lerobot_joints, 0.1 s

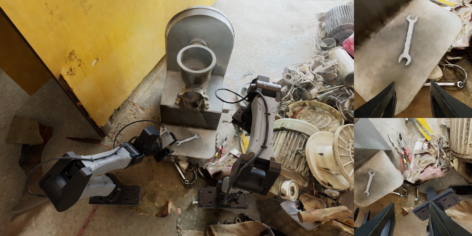R joints -14 83 85 -93 -1 24, 222 -282 330, 0 3 -100, -63 -78 -2, 44. L joints -41 70 21 1 12 10, 204 9 168, 37 -58 -72, -83 -56 2, 44. Camera -154 -42 1070, 49 2 -87, 3 -100 0
{"right_j1.pos": -14.1, "right_j2.pos": 82.9, "right_j3.pos": 85.2, "right_j4.pos": -92.7, "right_j5.pos": -1.3, "right_j6.pos": 24.4, "right_grip.pos": 45, "left_j1.pos": -40.8, "left_j2.pos": 70.3, "left_j3.pos": 21.5, "left_j4.pos": 1.3, "left_j5.pos": 11.6, "left_j6.pos": 10.4, "left_grip.pos": 45}

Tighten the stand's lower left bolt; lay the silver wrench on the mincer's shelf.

{"right_j1.pos": -14.1, "right_j2.pos": 82.9, "right_j3.pos": 85.2, "right_j4.pos": -92.7, "right_j5.pos": -1.3, "right_j6.pos": 24.4, "right_grip.pos": 45, "left_j1.pos": -38.9, "left_j2.pos": 63.5, "left_j3.pos": 25.1, "left_j4.pos": -3.7, "left_j5.pos": 12.3, "left_j6.pos": 11.8, "left_grip.pos": 45}
